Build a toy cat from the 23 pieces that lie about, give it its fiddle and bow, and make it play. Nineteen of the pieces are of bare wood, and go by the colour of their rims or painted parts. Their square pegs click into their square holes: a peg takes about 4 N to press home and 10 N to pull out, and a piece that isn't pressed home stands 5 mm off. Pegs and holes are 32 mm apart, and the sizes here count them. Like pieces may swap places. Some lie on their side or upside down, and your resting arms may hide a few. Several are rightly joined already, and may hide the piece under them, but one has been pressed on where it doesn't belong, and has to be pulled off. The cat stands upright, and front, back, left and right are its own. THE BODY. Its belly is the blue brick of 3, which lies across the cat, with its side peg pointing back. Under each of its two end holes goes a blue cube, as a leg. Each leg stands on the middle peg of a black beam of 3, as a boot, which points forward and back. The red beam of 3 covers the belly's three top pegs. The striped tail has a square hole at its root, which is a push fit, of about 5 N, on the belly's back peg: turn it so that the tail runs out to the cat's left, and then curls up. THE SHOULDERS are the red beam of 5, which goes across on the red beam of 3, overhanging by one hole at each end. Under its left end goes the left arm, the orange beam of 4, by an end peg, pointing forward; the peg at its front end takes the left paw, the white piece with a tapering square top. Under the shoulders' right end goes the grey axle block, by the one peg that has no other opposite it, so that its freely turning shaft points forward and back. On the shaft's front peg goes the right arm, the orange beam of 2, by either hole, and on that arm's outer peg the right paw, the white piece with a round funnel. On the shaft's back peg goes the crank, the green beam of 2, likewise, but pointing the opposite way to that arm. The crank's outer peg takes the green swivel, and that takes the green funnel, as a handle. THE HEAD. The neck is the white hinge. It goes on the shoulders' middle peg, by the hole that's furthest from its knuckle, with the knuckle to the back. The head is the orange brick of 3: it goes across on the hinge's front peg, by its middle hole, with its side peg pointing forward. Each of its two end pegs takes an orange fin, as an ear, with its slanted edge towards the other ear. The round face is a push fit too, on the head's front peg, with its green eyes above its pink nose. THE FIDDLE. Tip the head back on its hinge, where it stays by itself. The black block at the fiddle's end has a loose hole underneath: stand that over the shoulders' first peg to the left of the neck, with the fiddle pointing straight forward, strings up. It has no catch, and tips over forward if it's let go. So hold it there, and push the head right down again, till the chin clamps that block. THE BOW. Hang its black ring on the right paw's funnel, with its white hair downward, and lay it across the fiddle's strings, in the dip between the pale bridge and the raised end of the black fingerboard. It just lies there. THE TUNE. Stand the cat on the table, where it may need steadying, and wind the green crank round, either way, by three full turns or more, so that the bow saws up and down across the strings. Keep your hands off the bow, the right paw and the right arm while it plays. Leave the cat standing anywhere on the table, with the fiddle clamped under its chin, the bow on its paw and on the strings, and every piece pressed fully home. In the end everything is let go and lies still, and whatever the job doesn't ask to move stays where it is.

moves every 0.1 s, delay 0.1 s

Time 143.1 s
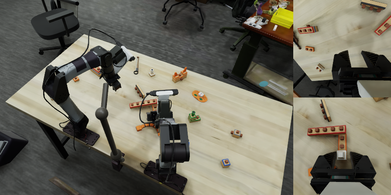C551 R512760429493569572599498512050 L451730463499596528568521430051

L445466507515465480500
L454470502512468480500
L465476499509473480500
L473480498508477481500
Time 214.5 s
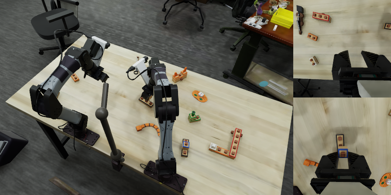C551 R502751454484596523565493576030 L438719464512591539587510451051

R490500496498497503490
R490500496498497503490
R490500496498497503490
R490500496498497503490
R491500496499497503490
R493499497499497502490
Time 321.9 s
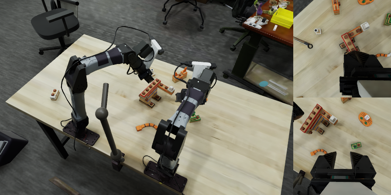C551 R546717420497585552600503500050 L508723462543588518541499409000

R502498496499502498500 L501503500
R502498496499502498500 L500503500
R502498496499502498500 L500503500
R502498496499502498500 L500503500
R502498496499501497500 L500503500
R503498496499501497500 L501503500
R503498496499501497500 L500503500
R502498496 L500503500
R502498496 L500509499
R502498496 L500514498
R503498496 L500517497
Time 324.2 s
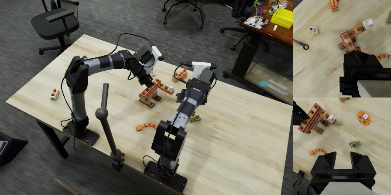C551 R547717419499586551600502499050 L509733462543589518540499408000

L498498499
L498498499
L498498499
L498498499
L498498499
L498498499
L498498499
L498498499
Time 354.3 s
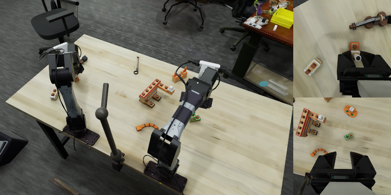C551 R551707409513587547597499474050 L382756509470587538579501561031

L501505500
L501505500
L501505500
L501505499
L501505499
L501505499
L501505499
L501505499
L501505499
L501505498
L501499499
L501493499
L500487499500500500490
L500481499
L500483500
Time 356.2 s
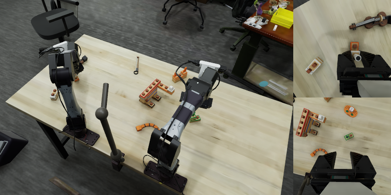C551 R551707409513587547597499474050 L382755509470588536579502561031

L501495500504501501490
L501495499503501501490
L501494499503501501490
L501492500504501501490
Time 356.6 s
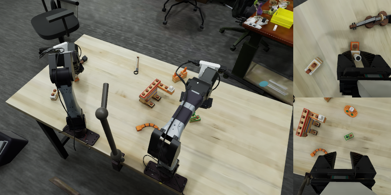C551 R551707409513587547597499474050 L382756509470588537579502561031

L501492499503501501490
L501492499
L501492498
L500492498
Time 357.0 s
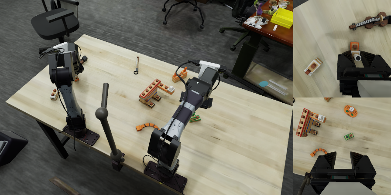C551 R551707409513587547597499474050 L382756509470588538579501561031

L500492498
L501492498
L501492498
L501492498
L501492498
L501492498
L501492498
L500492499
L500494501
L500497501
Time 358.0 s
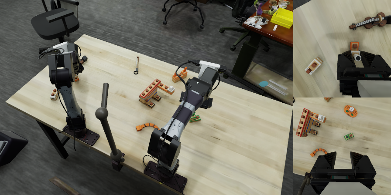C551 R551707409513587547597499474050 L382754508470587539579500561031

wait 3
L500502500
L500503500
L501504501
L501505501499500500490
L500507501
L499508501498500499490
L499510501
L500512501
L502512501
L502512501
L501512501497500499490
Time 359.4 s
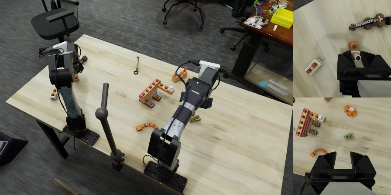C551 R551707409513587547597499474051 L382754509470587540579500561031

L501512500497500499490
L501512500497500499490
L501512500497500499490
L501512500497500499490
L500512500497500499490
L500512500497500499490
L501512500497500499490
L501512500497500499490
L501511500497500499490
L501512500497500499490
L501512500497500499490
L501512500497500499490
L500512500497500499490
L500512500497500499490
L500509500
L501505501
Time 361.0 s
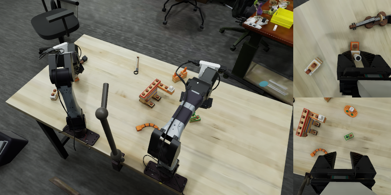C551 R551707409513587547597499474051 L382756508470587538579501561031

L501505501
L501505501
L501505501
L501505501
L501505501
L500504501
L500504501
L500504500
L501504499
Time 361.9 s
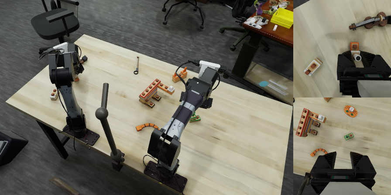C551 R551707409513587547597499474051 L382756509470587539579501561031

L501504499
L501498499
L500492499499500500490
L500487500
L499481501501500500490
L499483502
L500487501
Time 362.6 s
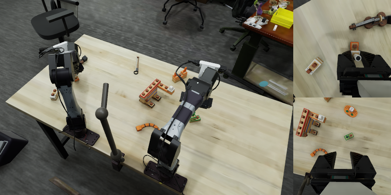C551 R551707409513587547597499474051 L382755509470588537579501561031

L501490501
L501492501503501501490
L501494501503500500490
L501495501503500500490
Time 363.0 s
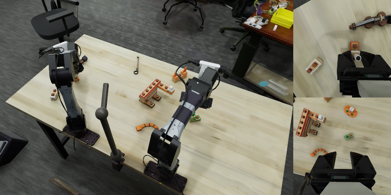C551 R551707409513587547597499474051 L382755509470588537579502561031

L500496500503500500490
L500497500503500500490
L501496500
L501495501
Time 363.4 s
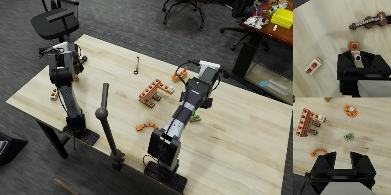C551 R551707409513587547597499474051 L382756509470588537579501561031

L501494501
L500494500
L501494500
L501494500
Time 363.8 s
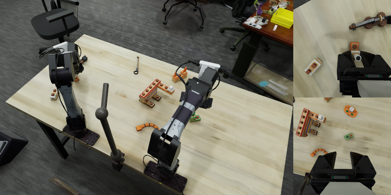C551 R551707409513587547597499474051 L382756509470587538579501561031

L501494500
L501495500
L501494500
L501494500
L500494500
L501494500
L501494500
L501494500
L500494500
L500494500
L501494500
L501494500
L501494500
L501493501
L501493501
L501494501
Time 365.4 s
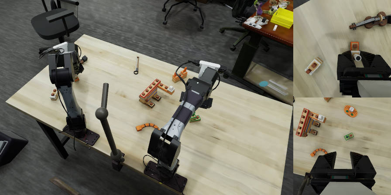C551 R551707409513587547597499474051 L382755508470587538579501561031

L500496501
L501497501
L501497501
L501498501
L501499501
L501500501
L501501501
L501502501500500500490
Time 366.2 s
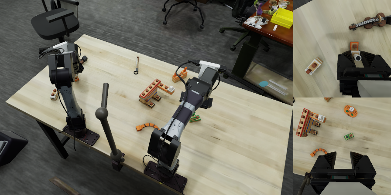C551 R551707409513587547597499474051 L382755509470587539579501561031

L501503501
L501505501499500499490
L501507500
L501509500498500499490
L501509500
L501509500
L501509500
L501509500
L501508500
L501506500
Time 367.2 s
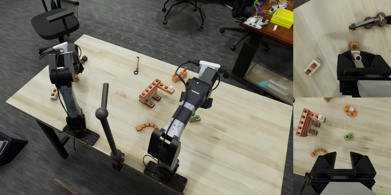C551 R551707409513587547597499474051 L382756509470587539580501561031

L500504500
L500503500
L500503500
L501503500
L501503500
L501503500
L500503500
L500503500
L500503500
L501503500
L501503500
L500498500
L500492500
L500486500500500500490
L500481500
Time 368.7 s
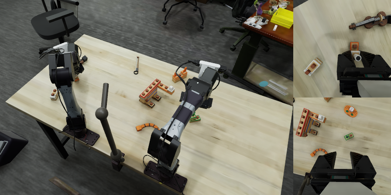C551 R551707409513587547597499474051 L383756509470588538580501561031

L499482500
L499484501
L500488501
L500490501503500501490
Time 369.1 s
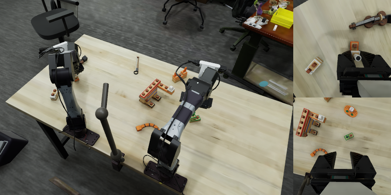C551 R551707409513587547597499474051 L383756508471588536580501561031

L500491501504500501490
L500493501504500501490
L500494500504500501490
L501494500503501501490
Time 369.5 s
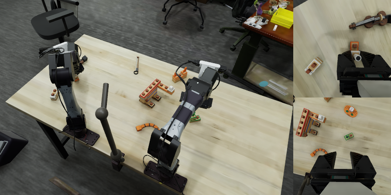C551 R551707409513587547597499474051 L383756508471588537580501561031

L500492501503501501490
L500491500
L500491500
L500491499
L500491500
L500491500
L500491500
L500491500
L500491500
L500491500
L500492500
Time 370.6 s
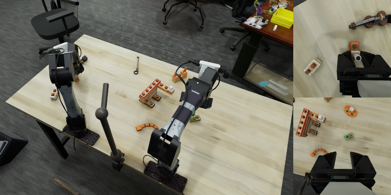C551 R551707409513587547597499474051 L383756508471588538580501560031

L500493500
L500496500
hold
hold
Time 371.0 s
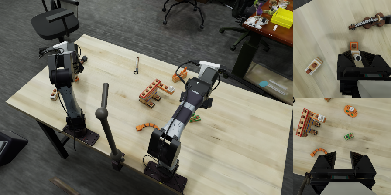C551 R551707409513587547597499474051 L383754509470587539580500560031

hold
L500501500
L500502500
L501503501
L501503501499500500490
L500504501
L500506501
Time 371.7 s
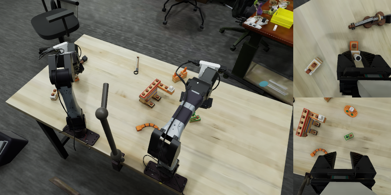C551 R551707409513587547597499474051 L383755509471587540580500560031

L500507501498499500490
L500509501
L500509501
L499509500
L499509500
L499510500
L499509500
L499509500
L499509500
L499509500
L499509500
L498509500
L498506500
L498504500
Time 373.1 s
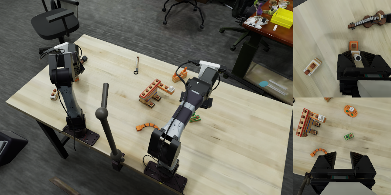C551 R551707409513587547597499474051 L383756509471587539580500559031

L499504498
L499503498
L499504498
L499504498
L499504498
L499504498
L499504498
L499504498
L499503498
L500503498
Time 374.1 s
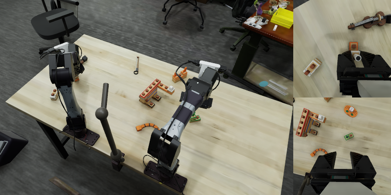C551 R551707409513587547597499474051 L383756509470587539580501560031

L500503498
L500503497
L500498498
L500492499
L500486499500500500490
L500481500
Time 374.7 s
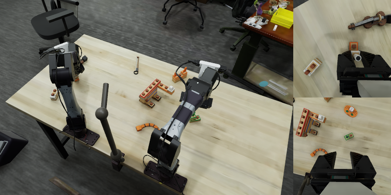C551 R551707409513587547597499474051 L383756509470588538580501560031

L499482502
L499482503503500501490
L499486503504500501490
L499489502504500501490
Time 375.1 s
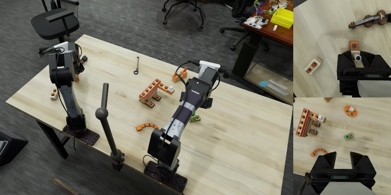C551 R551707409513587547597499474051 L383756508470588536580502560031

L499491502505500501490
L499493501505500500490
L499493501504500500490
L499492501504500500490
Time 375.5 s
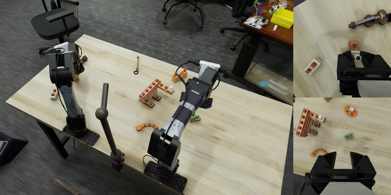C551 R551707409513587547597499474051 L383756508470588537580502560031

L500492501504500500490
L500492501504500500490
L500492500503500500490
L500492500503500500490
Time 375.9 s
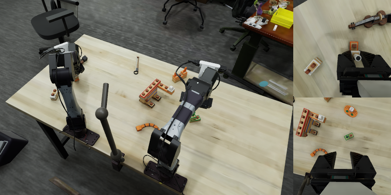C551 R551707409513587547597499474051 L383756509470588537580502560031

L500491499
L500492499
L500492499
L500491499
L500492499
L499492499
L499491499
L500491499
L500492500
L500492499
L500491499
L500491499
L500492499
L500491499
L500492499
L500491500
L500491499
L500491499
L500491499
L500491499
L500492499
L500488499
L500484501501500500490
L500480502
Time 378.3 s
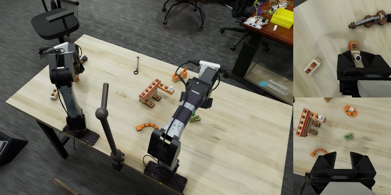C551 R551707409513587547597499474051 L383756508470588538580502560031

L500477503
L499478505
L499482505
L499488504503500501490
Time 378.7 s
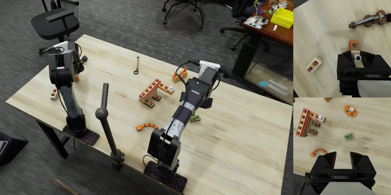C551 R551707409513587547597499474051 L383754508470588536580502560031

L499491505504500501490
L498493505504500501490
L498495505505500501490
L498497504504500500490
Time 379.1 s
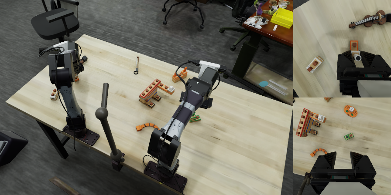C551 R551707409513587547597499474051 L383754508470588536580502560031

L499497504504500500490
L499494505504500500490
L500493505504500500490
L500493504503500500490
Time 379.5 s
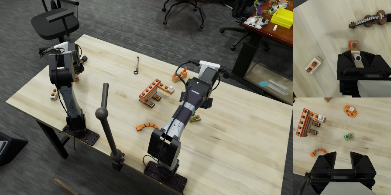C551 R551707409513587547597499474051 L383755508470588537580502560031

L500494504503500500490
L500494503503500500490
L500494503503500500490
L500494503503500500490
L500493503503500500490
L500493504503500500490
L500493503
L500493503
L500493503
L500493503
L500493503
L500493503
L500494503
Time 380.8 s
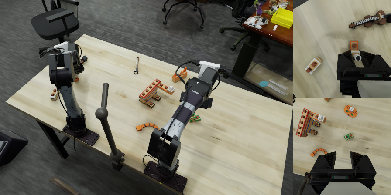C551 R551707409513587547597499474051 L383755508470588538580501560031

L500496502
L500498501
hold
hold
